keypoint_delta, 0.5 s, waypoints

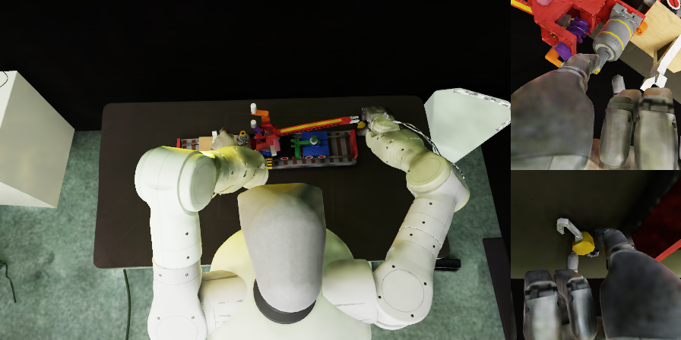R 367 1285 605, -14 98 12, -41 6 -91, 34, tips -34 -74 201, -29 -114 200, -15 -76 99, 4 -80 92, 22 -87 79. L -68 1097 468, 29 86 42, -91 12 39, 28, tips -34 86 194, -32 121 194, -12 79 97, 5 80 91, 24 86 80. Camera 1301, -1 95 32, 100 1 0

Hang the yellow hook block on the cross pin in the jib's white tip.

R499503500498500496502500504t500500500i500500500m500500500r500500500 L500500500496500502504499498t500500500i500499500m500500500
